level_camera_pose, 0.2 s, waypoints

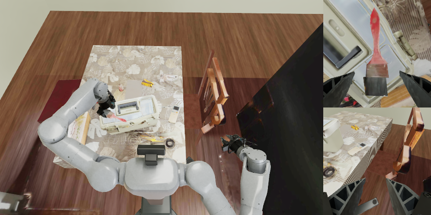R 368 1004 407, -28 60 75, 93 -1 36, 34. L -335 1030 588, 4 100 -2, -44 0 -90, 78. Camera 1253, 0 86 52, 100 0 0
R592751352472560575593499536034 L416757397504600498456500410078

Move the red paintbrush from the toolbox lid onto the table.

R592751352472560575593499536000 L416761397504600498456500410078
